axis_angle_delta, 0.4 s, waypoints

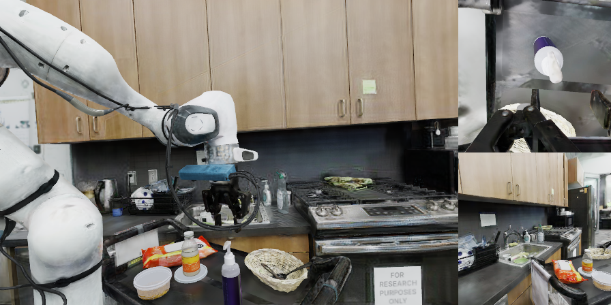R 302 -166 245, 2 1 -100, -4 100 1, 58. Camera -174 -537 459, 81 59 -3, 59 -81 -7

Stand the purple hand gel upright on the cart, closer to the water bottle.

position: -1.2 -0.7 -7.8; rotation: -0.31 0.42 0.85 2.1; gripper: 5.8
